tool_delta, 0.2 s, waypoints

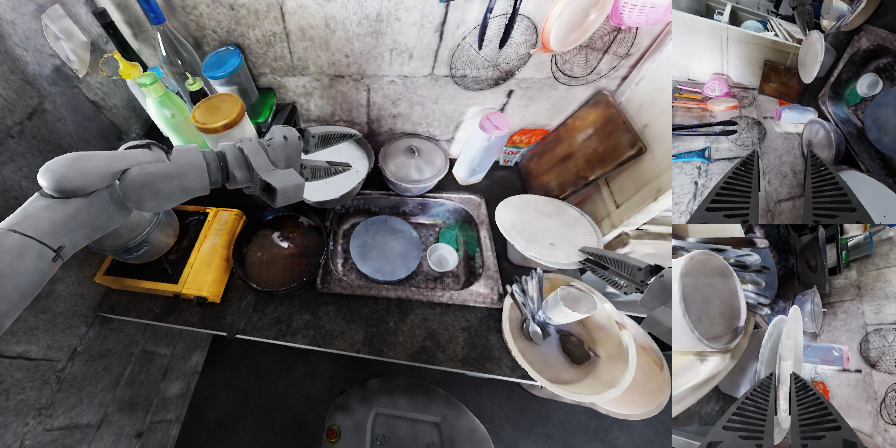R 537 630 264, -44 41 80, -13 -91 40, 17. L -5 390 400, 79 38 47, -27 92 -28, 61. Base. Camera 764, -7 86 51, 100 8 0

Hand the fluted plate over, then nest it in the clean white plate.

R499500498500500500502 L500500500500500500501 B500500500
